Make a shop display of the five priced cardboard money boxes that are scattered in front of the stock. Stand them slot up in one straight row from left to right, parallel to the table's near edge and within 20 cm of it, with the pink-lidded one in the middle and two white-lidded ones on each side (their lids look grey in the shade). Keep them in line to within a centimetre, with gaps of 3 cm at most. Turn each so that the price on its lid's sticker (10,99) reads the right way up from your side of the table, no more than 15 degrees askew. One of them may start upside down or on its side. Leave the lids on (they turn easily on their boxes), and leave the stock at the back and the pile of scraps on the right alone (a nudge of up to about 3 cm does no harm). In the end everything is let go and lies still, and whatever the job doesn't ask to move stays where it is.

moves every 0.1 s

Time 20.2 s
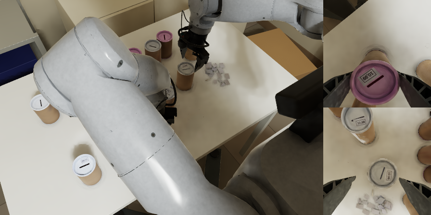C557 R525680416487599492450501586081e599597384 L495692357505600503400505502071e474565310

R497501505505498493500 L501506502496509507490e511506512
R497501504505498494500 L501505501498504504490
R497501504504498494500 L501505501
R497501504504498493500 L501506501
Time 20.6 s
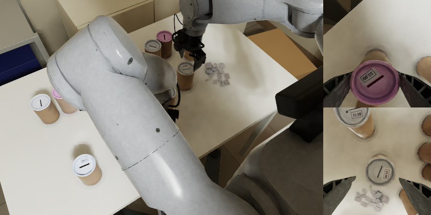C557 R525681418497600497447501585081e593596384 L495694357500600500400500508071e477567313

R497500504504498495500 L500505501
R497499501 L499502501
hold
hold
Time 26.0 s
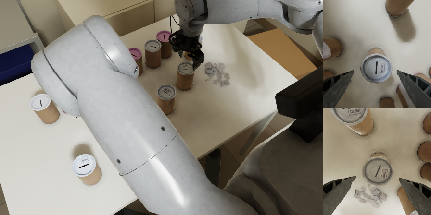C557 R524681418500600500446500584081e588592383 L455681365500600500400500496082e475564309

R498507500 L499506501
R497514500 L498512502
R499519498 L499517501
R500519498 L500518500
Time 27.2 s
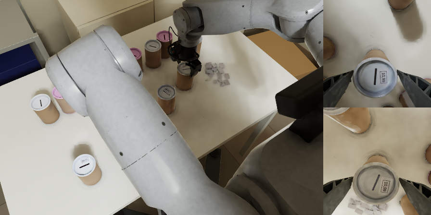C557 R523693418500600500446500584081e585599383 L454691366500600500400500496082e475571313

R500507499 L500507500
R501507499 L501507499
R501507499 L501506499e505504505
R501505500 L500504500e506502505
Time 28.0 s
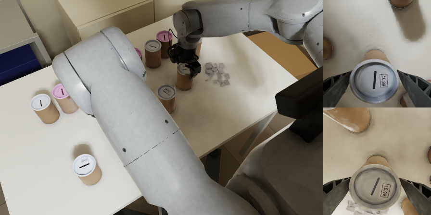C557 R523695418500600501446500584081e585600383 L454694366500600500400500496082e476572315

hold
hold
R501501499500501500476 L501500500500500500476
R501501500500501500476 L500500500500500500476
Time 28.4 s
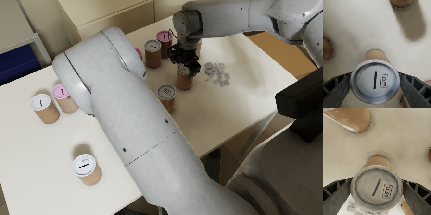C557 R523695418500600500447500584071e585600383 L454694366500600500400500496071e477572315

R501500500500500500487 L500500500500500500487
R500500500500500500489 L500500500500500500488
R500500500500500500489 L500500500500500500488
R500500501500500500489
R500477500 L500477500
R500454500 L500454500
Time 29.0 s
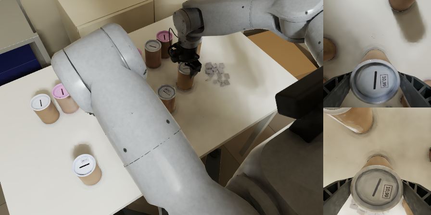C557 R524690417501600499446501584070e586598383 L455689365500600499400500496071e477569314

R502459490501498501490 L507464494501507500490
R505476477501496501490 L516487485501514500490
R505491480500497500490 L516499486499510499490
R505497481500497501490 L516498488500511499490
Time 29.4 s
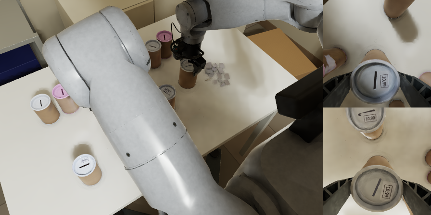C557 R525682410500600500443500582070e593591384 L459683361500600500401500512071e479560310

R508500474500496501490 L520499484500516500490
R509502467500495500490 L525499479500517499490
R508503468501495500490 L525499479500518499490
R509505468500495500490 L524501480500518500490
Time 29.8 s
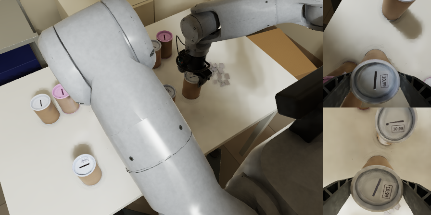C557 R528684397500600500438500579070e599591384 L468683353500600500407500537071e481555307

R509505468500495500490 L522503482500518500490
R508507471500497500490 L519506485499518500490
R507508473 L515508488499517500490
R505505484 L510505493500510499490
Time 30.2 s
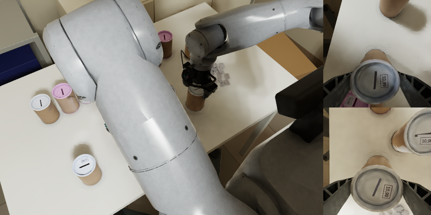C557 R532687386501600500435500576070e603592384 L474686347500600500418500558071e483553307

R503505488 L507506495500510499490
R502508489e500498500 L505509496500515500490
R502506490e498496500 L504507495499510500490
R502506496 L503507496499511500490
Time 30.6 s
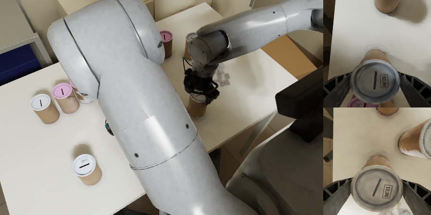C557 R533689382500600500436500576070e603592384 L476688346500600500430500571071e483554309

R499507497 L501509498500515500490
R501506496 L501507498500510500490
R500506497 L500505499500508500490
R500506499 L500505500500511500490
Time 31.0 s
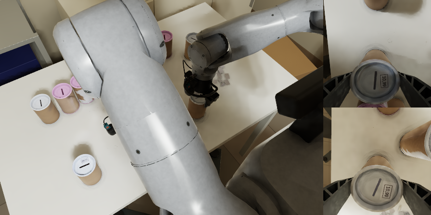C557 R533692381500600500435500576070e603593384 L477691346500600501443500582071e484556310

R500506500 L500506499499510500490
R500504501e495495500 L499504500500506500490
R499504500e494494500 L499503500
R499503502 L499504500500502500490
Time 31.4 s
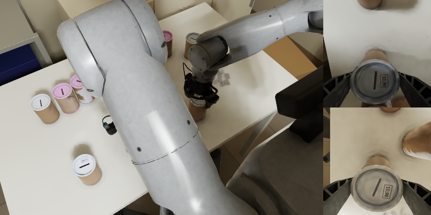C557 R533694381500600500435501576070e601593384 L477693345500600500449500586071e484557311

R498504502 L500505500
R499504502 L500504501
R499502501 L499502501
R499501500
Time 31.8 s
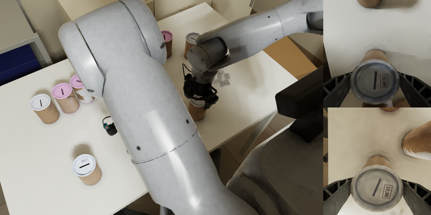C557 R533695381500600500435500576070e601593384 L477694345501600500450500587071e484558312

hold
hold
hold
R499500501500500500514 L500500500500501501514
R500500501500500500513 L500500500500501501512
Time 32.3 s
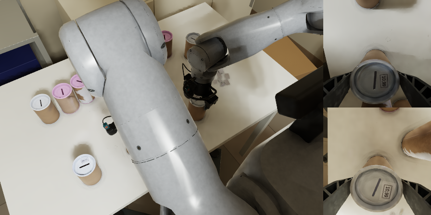C557 R533695381500600500435500576077e601593384 L477694346500600500451500587077e484558312

R500500500500500500509 L500500500500500500508
hold
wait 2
R500476500 L500476500
R500452500 L500452500
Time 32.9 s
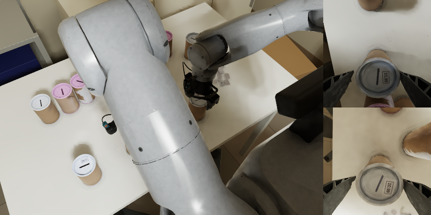C557 R533690380502600499435502576081e601591384 L477688344500600499451501587082e485555310

R487458506501493502500 L487461495501497501500
R478478509501486502500 L477482487501494501500
R476491509501484500500 L472495478500492500500
R474494508501484500500 L471497479500492499500
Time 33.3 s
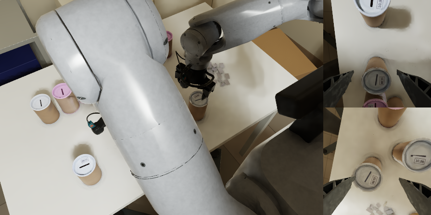C557 R525681383500600499422500562081e596584383 L468681339500600500444500583082e484548302

R474496507501484500500 L471499479500492500500
R475497507501484500500 L471499480500492500500
R478498507501484500500 L472499480501492500500
R481499506501484500500 L471500480501492500500
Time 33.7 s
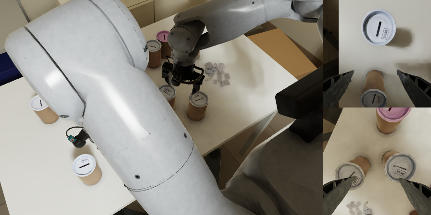C557 R516680386499600500409499542081e586583382 L456680331500600500435500576082e478548298

R484500504500485499500 L473500482500495500500
R486501503500485499500 L476499484
R491501503501491500500 L486499491
R493500502500491500500 L489500492
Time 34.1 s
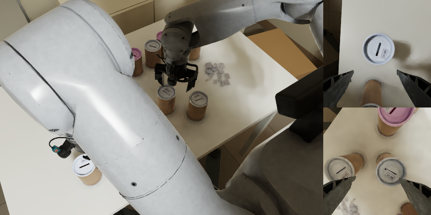C557 R511680387500600500403500524081e581583381 L449681325500600500433500574082e475548294

R493500502500487500500 L487499492
R495500502500491500500 L490499493
R495501501500491499500 L492499495
R494500502501487499500e490497496 L491500495
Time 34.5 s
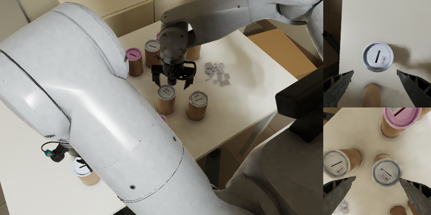C557 R509680387500600500400500508081e578583380 L445680322500600500433500574082e474548293

R495500501500491500500 L493500496
R495499503500492500500 L494500497
R495499503501491500500 L495500496
R495500502501491500500 L494500496
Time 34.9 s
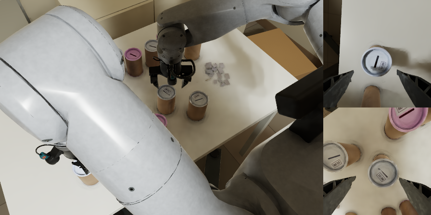C557 R507680388500600500400500494081e576583379 L442680321500600500433500574082e473549292

R497500501500494500500 L496500498
R497500501500494500500 L496500498
R496500501500492500500 L496500497
R496500501500491500500 L496500496
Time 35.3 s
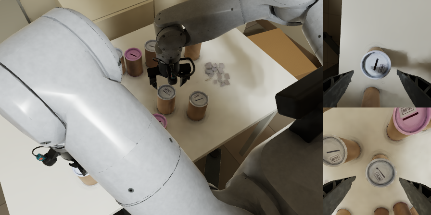C557 R505680388500600500401500483081e574583379 L441680320500600500433500574082e472549292

R497500501500493500500 L496500497
R498500501 L498500499
hold
hold
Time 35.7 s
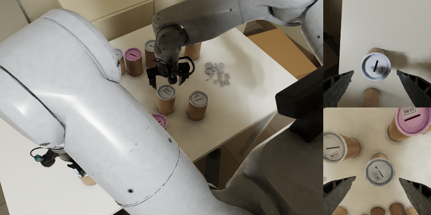C557 R505680389500600500402500479081e573583379 L440680319500600500433500574082e472549292

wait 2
R498507500 L500507500
R495514499 L500514500
R497518498 L501518500
R499519498 L501518501
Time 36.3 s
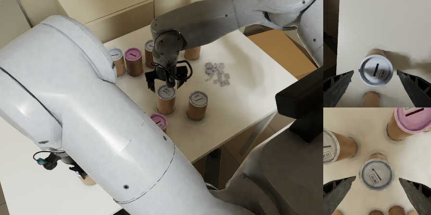C557 R503685389500600500402500478081e572586378 L440686319500600500433500574082e470552293

R501518499 L501517501
R501515499 L501514501
R500511500 L501511501
R500506500 L500506501
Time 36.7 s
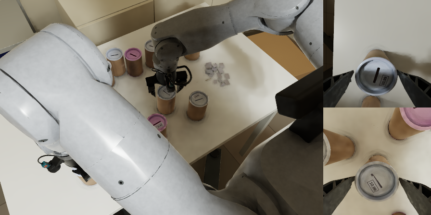C557 R504691388500600500402500478081e570589378 L440691319500600500433500574082e468556295

R500505500 L500505501
R500506500 L499506501
R500506500 L500506501
R500506500 L500505501
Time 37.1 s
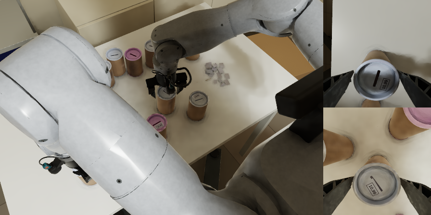C557 R504693388500600500402500478081e570591378 L440693319500600500433500574082e467558296

R500506500 L500505501
R500506500 L500506501
R500504500 L500504501
L500502501
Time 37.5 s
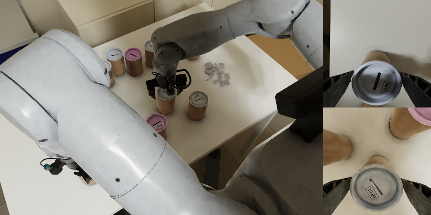C557 R504695388500600500402500479081e569592378 L440695319500600500433500574082e467559297

hold
hold
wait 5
R500500500500500500476 L500500501500499500476
R500500500500500500476 L500500501500500500476
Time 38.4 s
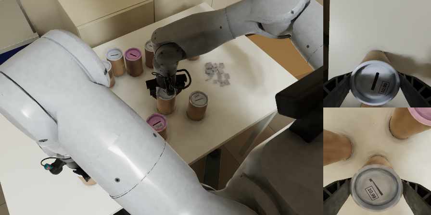C557 R504695388500600500402500479070e569592378 L440695319500600500432500574071e467559297

R500500500500500500487 L500500500500500500487
R500500500500500500490 L500500499500500500489
R500500500500500500490 L500500500500500500489
R500500500500500500490 L500500500500500500489
R500477500 L500477500
R500454500 L500454500
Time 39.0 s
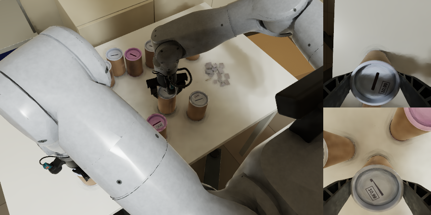C557 R504690388501600499402501478069e570590378 L441689319501600499432501574070e468556296

R501463496501508501490 L509465511501493501490
R505486490501516501490 L520487520501485501490
R510499485500517500490 L528500522500484500490
R509498485500517500490 L527501523500484500490
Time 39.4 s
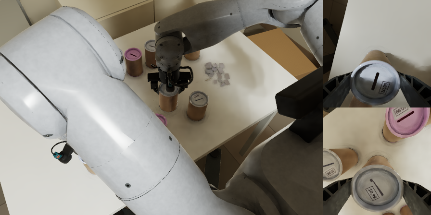C557 R506684384501600501400501501069e574584379 L448683326500600500418500557070e473551295

R509498485499518500490 L525505519500484500490
R508499485499518501490 L523508516500485500490
R508500485500518501490 L514505508500468499490
R509500484500517500490 L505502503500452499490
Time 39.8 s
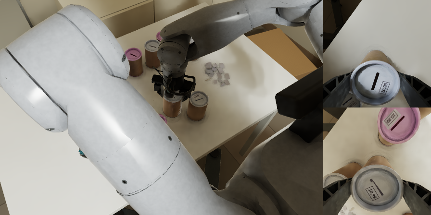C557 R510684378500600501404500528069e578584380 L455685331500600501402500518070e473552297

R508501485499517500490 L501500499499448500490
R507502487499518500490 L502500500499448500490
R506504488500518500490 L501500501500448500490e494502495
R505505489500518501490 L500500500500447500490e494502496
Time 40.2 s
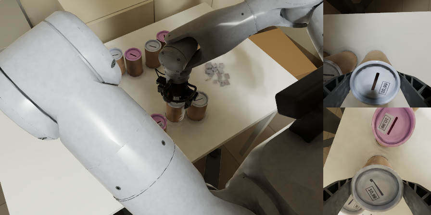C557 R512685373500600501415499553069e581586381 L455685331500600499419499441070e471553295

R505506490499518501490 L501500501501447499490
R505506491498518500490 L500500501500447500490
R504506492499518500490 L499500500500447500490
R503506494499518500490 L499500500500448500490e489505491
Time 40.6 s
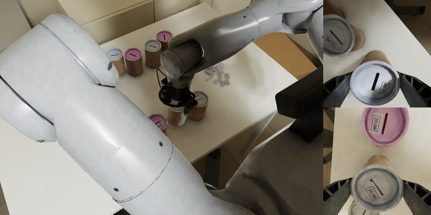C557 R514688371500600501433499574069e583591382 L455685331500600500489500401070e470553294

R503507495499517500490e504510501 L500500500500448500490e485507487
R502507496499518500490e498496499 L502500502500447499490
R502506498500518500490 L506505505500463499490
R500503501501516500490 L508510507500480500490
